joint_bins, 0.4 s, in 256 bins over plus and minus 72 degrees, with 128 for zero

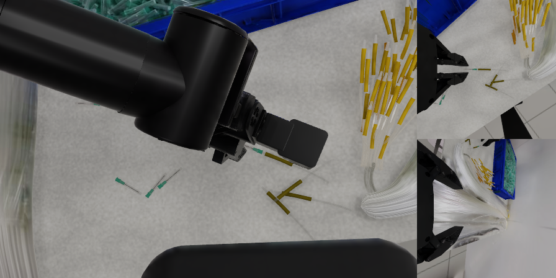R joints 34 -9 -60 -138 -5 40 75, 266 -449 167, 75 30 -59, 38 -92 2, 103. L joints 70 158 54 -128 69 57 -10, 288 81 43, 0 0 -100, -93 36 0, 19. Camera 144 -17 866, 17 18 -97, 4 -98 -17

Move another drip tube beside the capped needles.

128 128 128 128 128 128 128 255 109 138 97 125 50 71 90 49
